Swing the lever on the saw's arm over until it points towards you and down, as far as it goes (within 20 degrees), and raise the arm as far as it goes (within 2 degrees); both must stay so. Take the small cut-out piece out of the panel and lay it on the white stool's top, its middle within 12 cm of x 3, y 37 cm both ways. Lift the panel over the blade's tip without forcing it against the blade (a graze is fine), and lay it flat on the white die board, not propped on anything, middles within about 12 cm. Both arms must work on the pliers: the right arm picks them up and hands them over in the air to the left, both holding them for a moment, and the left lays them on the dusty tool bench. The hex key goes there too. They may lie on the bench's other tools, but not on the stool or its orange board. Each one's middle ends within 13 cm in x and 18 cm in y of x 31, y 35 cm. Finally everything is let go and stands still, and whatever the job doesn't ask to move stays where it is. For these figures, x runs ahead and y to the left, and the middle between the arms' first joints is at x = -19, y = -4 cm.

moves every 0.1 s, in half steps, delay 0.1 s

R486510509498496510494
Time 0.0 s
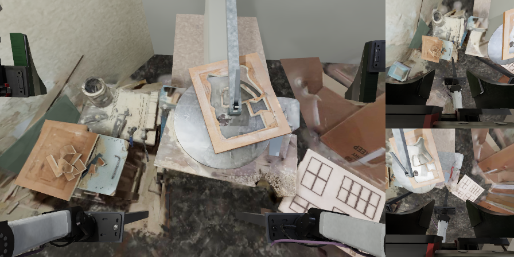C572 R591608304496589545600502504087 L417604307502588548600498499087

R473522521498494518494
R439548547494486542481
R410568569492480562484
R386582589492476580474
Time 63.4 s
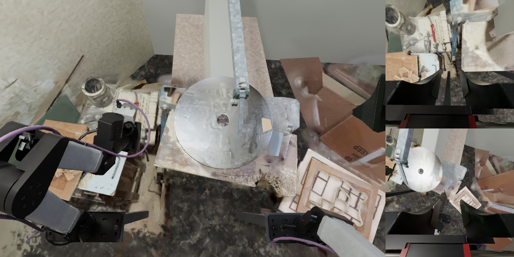C572 R589609297482578560596502526054 L455693308518576562597496476050

L562422378473490513500
L558420387474488515500
L567420403481484514500
L573422413487482516500
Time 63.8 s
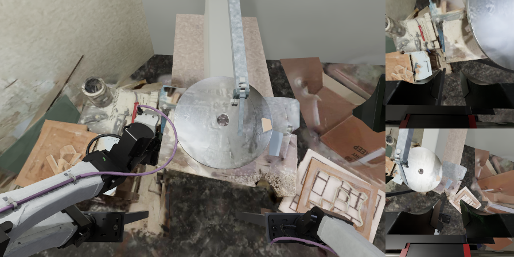C572 R589609297482578560596502526053 L475676293524579556595494468050

L583440423495480515500
L592452437501480515500
L603478454509478514500
L610490469516476509500
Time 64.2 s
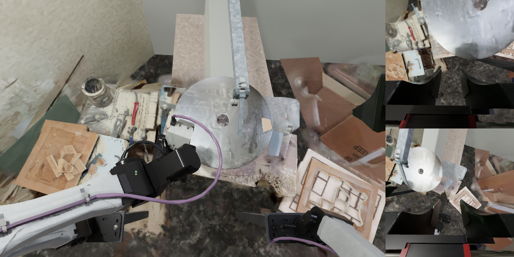C572 R589609297482578560596502526053 L498666281525580555594495465050

L622496482524476505500
L630498492528476502500
L637498497533478501500
L639500498533480501500
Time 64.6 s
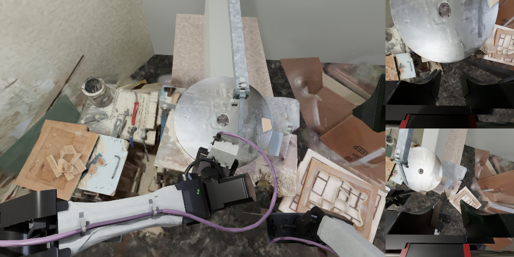C572 R589609297482578560596502526053 L525665275525574563594496468050

L634500505533482501500
L626502513532482502500
L594504552529484506500
L567506583525486509500
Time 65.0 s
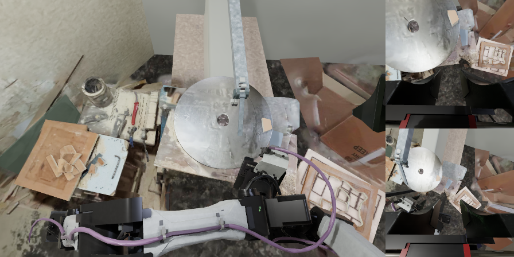C572 R589609297482578560596502526053 L554664274528564572595493469050

L532510613518488514500
L514510640513488517500
L504512650511490518500
L506518642509494518500
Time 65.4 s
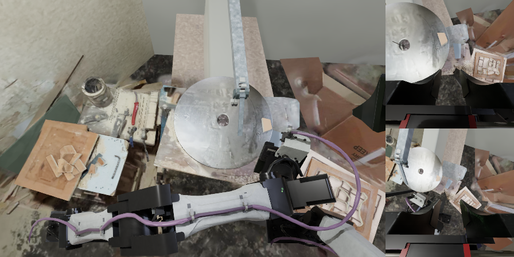C572 R589609297482578560596502526053 L562662293525559577596492474050

L504526603504500519500
L502534568500502520500
L494536531498504520500
L487536512498502518500
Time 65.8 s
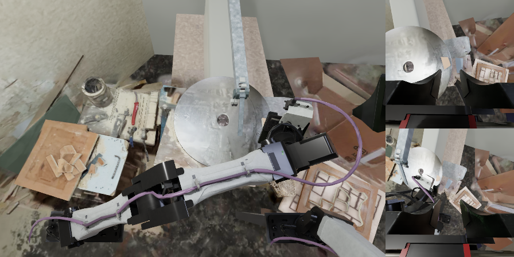C572 R589609297482578560596502526053 L566661307525557578596494475050

L481536502498502518500
L481534502499500516500
L481534502497498514500
L481534502497498514500
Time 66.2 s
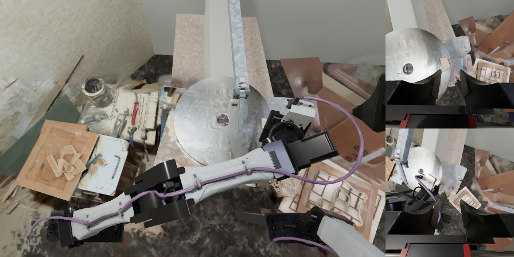C572 R589609297482578560596502526053 L566662307525558578596496473050

L483532505498498512500
L487524505498498510500
L491512506
L496498507
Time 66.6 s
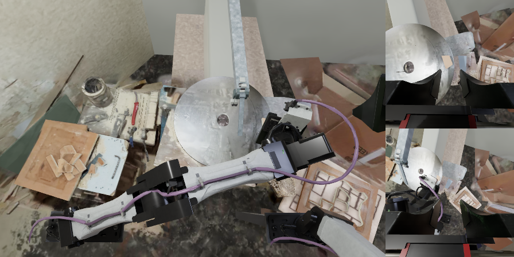C572 R589609297482578560596502526053 L564667307521561577596501473050

L501490506
L503490505
L502496502
hold
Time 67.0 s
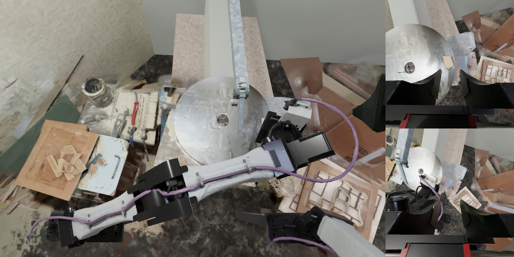C572 R589609297482578560596502526053 L564666307521560577596501473050

hold
L501508515
L502516529
L502528541502498498500
L505536546
L511534537
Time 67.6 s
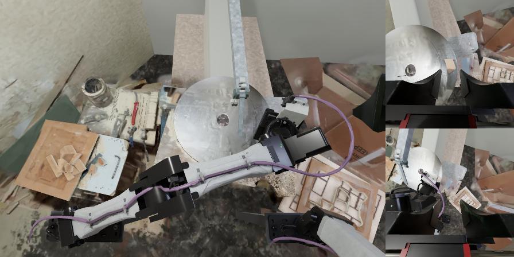C572 R589609298482578560596502526053 L562670312518561577597504475050

L517528526501502494500
L520524514502504492500
L520524512500504492500
L519512508500504492500
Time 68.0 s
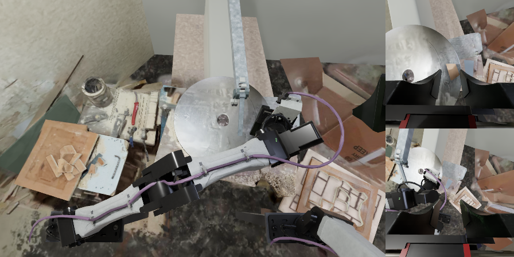C572 R589609298482578560596502526053 L562674316517560578597504476050

L516508503500502492500
L514506501499502494500
L514506501499502494500
L514506501499502494500
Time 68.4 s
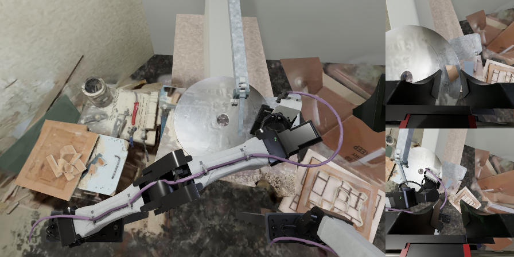C572 R589609298482578560596502526053 L562674316517560578597504476050

L514506501499502494500
L513506498499502494500
L509506498
L504506499
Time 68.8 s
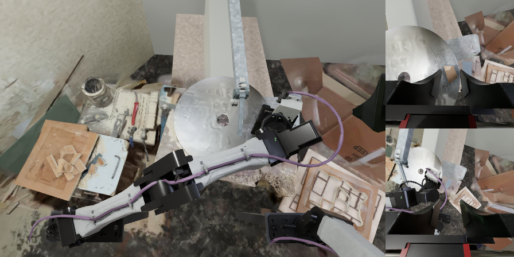C572 R589609298482578560596502526053 L564675317519560578597501475050

hold
hold
L496504499
L496504499
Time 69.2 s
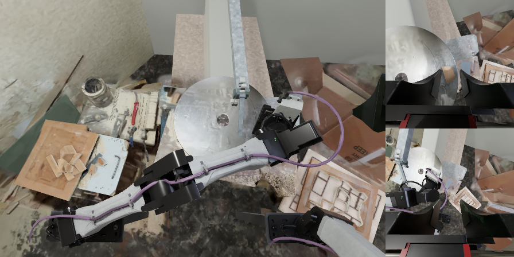C572 R589609298482578560596502526053 L565675317521559578597500475050

L496504499
L496504499
L496504499
L496502499
L496502499
L496502499
L496504499500500502460
L496502499500500502460
L495504497499500504465
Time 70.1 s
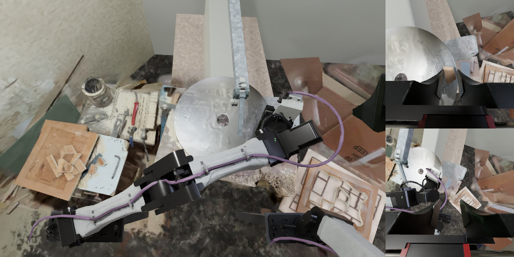C572 R589609298482578560596502526053 L565675317521559578597499475025

L493504496497500504475
L493504496497500504475
L493504496497500504475
L493484486
L493464474
L492446439
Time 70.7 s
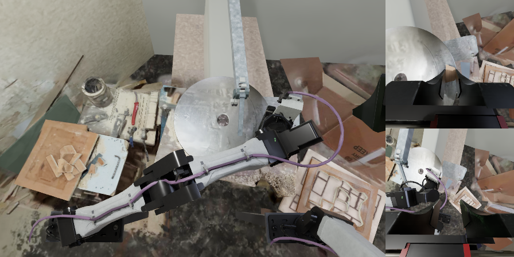C572 R589609298482578560596502526053 L565675317521559578597499475025

L489428406
L476430369
L471432341
L466434336506500489490
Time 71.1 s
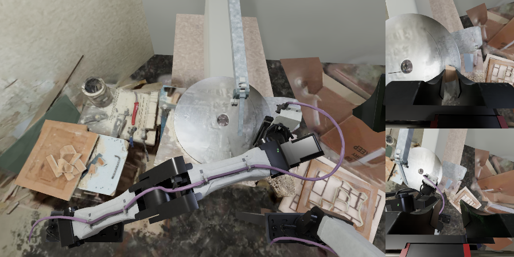C572 R589609298482578560596502526053 L558675301516564575596507473025

L466434346508496483490
L444432384506492481490
L423430415502490480490
L387426465495490483490
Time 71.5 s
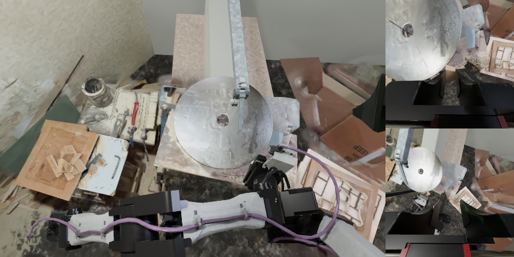C572 R589609298482578560596502526053 L547676275516566573595510470025

L369422504490488480490
L361426523484492480490
L367434530480494478490
L374446527478498477490
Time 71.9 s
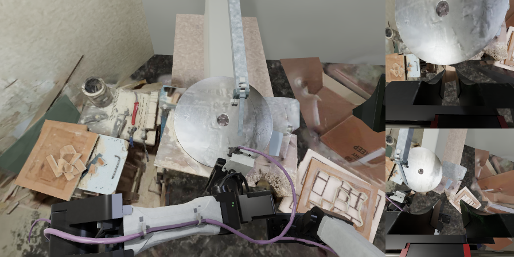C572 R589609298482578560596502526053 L516671277509573568596511476025

L375456523477502481490
L374472525479504483490
L376482530483506484490
L378504538486506487490
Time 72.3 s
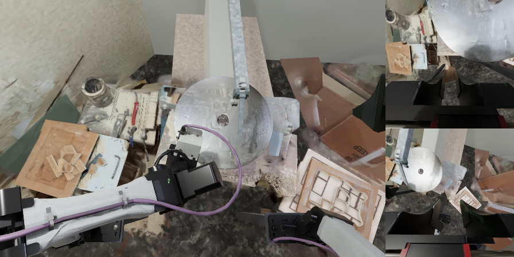C572 R589609298482578560596502526053 L487671281505582558598507482025

L385518546491506486490
L399538557499506485490
L409550567505506485490
L422560582512506482490
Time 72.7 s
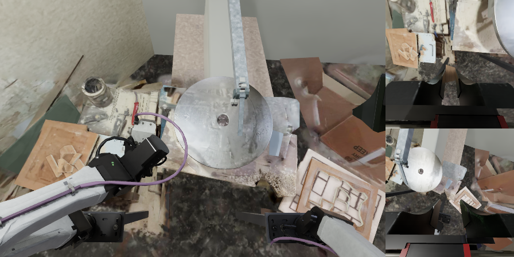C572 R589609298482578560596502526053 L458683285498588547599507490025

L431562598520506482490
L434568611526508483490
L434568621530508484490
L434568635538508485490
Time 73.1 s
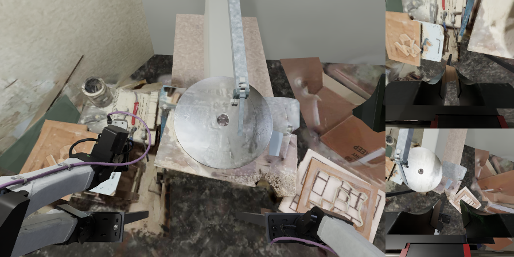C572 R589609298482578560596502526053 L438701289496592539600505500025

L429566649544508486490
L427574648549508490490
L423576658554508495490
L426586663562508498490
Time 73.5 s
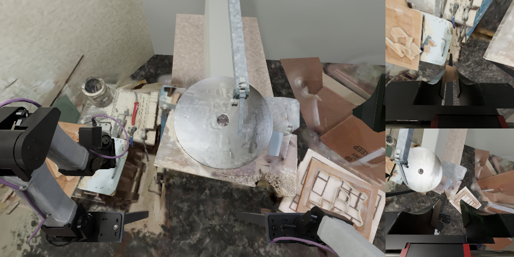C572 R589609298482578560596502526053 L423722294497593538600499509025

L426594654563508503490
L434600635560508506490
L440600623556506507490
L457588610549508508490
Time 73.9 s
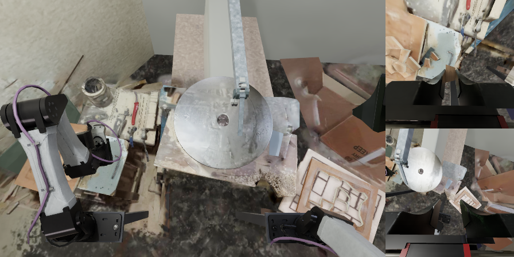C572 R589609298482578560596502526053 L412747302497587549599497512025

L470578598543510509490
L480552588537510508490
L487538575529510506490
L489518565525508505490
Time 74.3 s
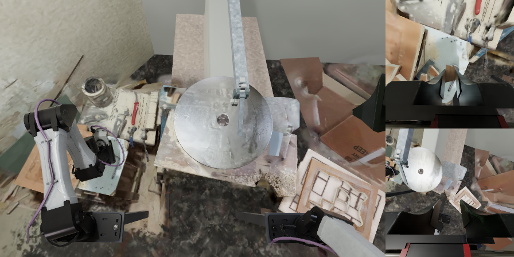C572 R589609298482578560596502526053 L410762307496583556599497511025

L490510561524508505490
L491508555522508504490
L492510551522506504490
L492502549520506504490
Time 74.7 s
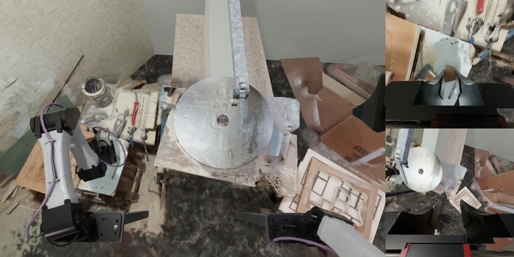C572 R589609298482578560596502526053 L409767308496582557599497510025

L494492550520506504490
L495488546518506504490
L495488546518506504490
L495488544518506504490
L495488544518506504490
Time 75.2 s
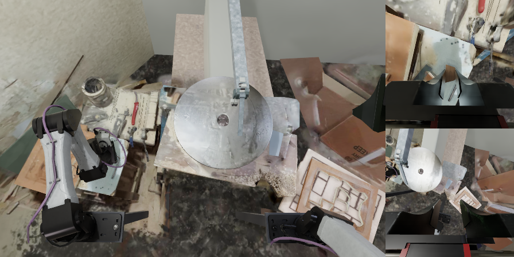C572 R589609298482578560596502526053 L409767309496581559599497510025

L494488538514506503490
L497488526510504502490
L499490516508502502490
L498492512
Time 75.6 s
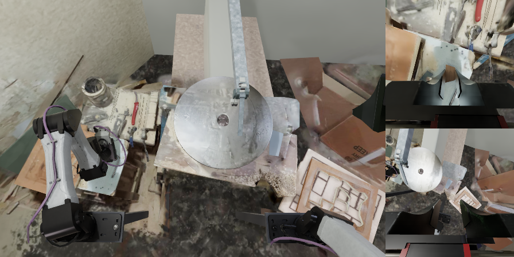C572 R589609298482578560596502526053 L409767313497578563600498508025

L498494508
hold
hold
L500500500498500500523
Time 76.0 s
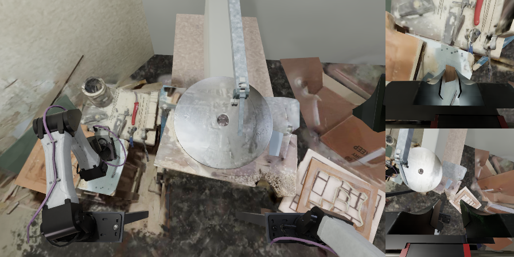C572 R589609298482578560596502526053 L409766314497576564600498508025

L500500500498500500523
L500500500498500500520
hold
hold
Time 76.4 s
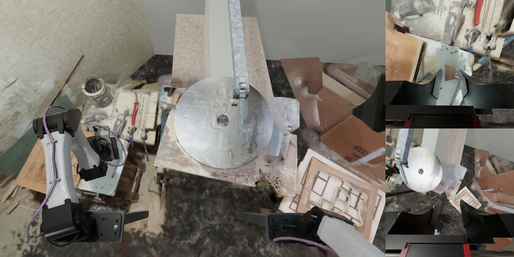C572 R589609298482578560596502526053 L409766314497576564600498508046

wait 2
L501480496
L500462492
L503442486494504501500
L504430482491510502500
L513450464475522503494
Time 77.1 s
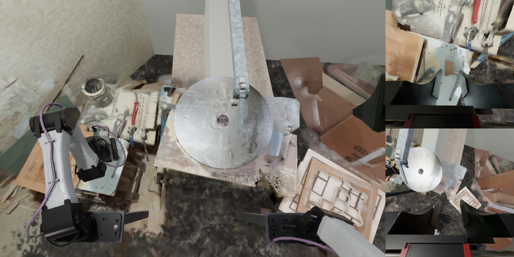C572 R589609298482578560596502526053 L409760312498578562600498506046

L522476441460534504494
L530502420448540504491
L538516406440544502494
L536516411447536501495
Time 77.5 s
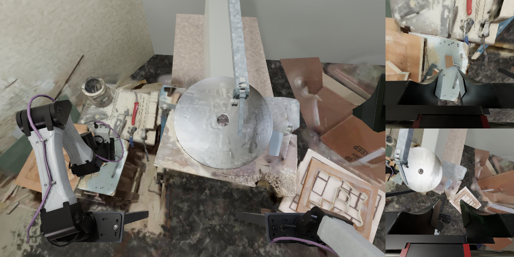C572 R589609298482578560596502526053 L411757306503588548600501491036

L534512423457530499500
L521506449471518500500
L508500469482510500500
L503496484490506500500
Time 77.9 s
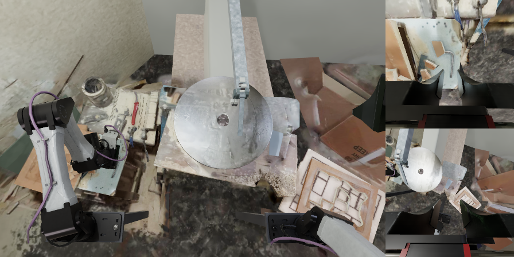C572 R589609298482578560596502526053 L415759297509594533598498480035

L501494494494504501500
L500492498
L502492498
L500494500
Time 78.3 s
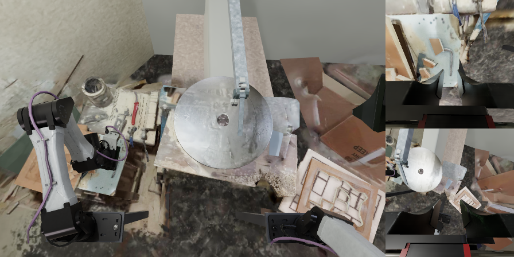C572 R589609298482578560596502526053 L415759297509594532598498478035

L501498496
L501500494
L501500494
hold
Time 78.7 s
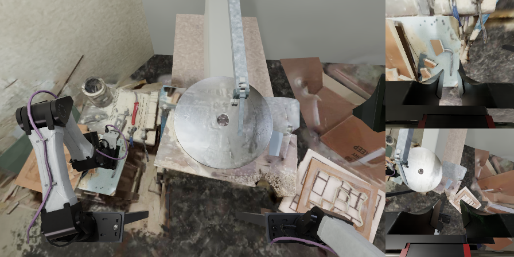C572 R589609298482578560596502526053 L416758297509595531597498478035

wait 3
L501518496500502502500
L506534493500504502500
L508550489500506500500
L508564479496506499500
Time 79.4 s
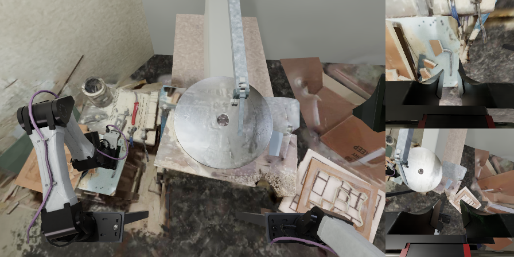C572 R589609298482578560596502526053 L416760298510595531597498476035

L506560479
L503550484
L502542490
L502540488
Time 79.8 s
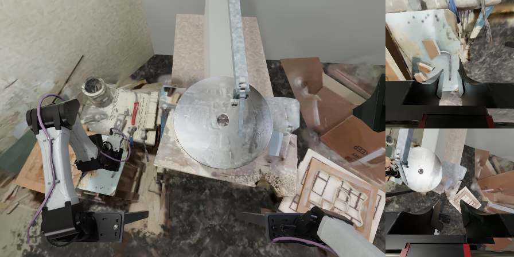C572 R589609298482578560596502526053 L417766297510595529597497475035

L503532486
L503526484
L503520486
L503520486
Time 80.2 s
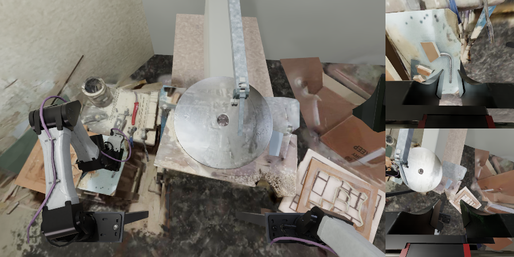C572 R589609298482578560596502526053 L417768297510595529597498474035

L503520484
L503520484
L503516486
L500508498
L499502506
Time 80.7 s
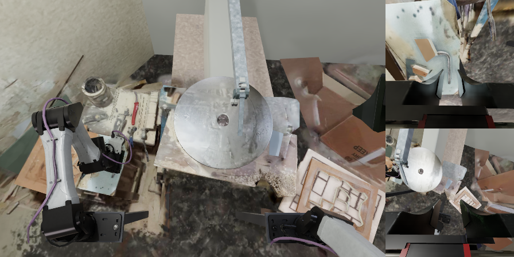C572 R589609298482578560596502526053 L417771295510595528597497474035

L499500506
hold
hold
L501500496
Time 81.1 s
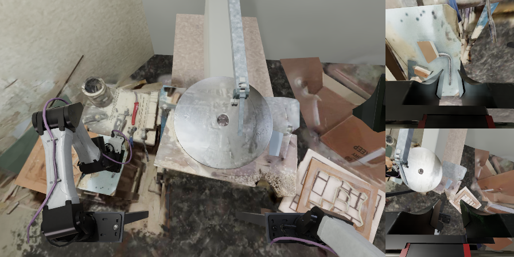C572 R589609298482578560596502526053 L417770296510595530597498474035

L501500496
L501500496
L501500496
hold
L501500496
L503504496500500500491
L503506496500500500491
L500506498500500500494
hold
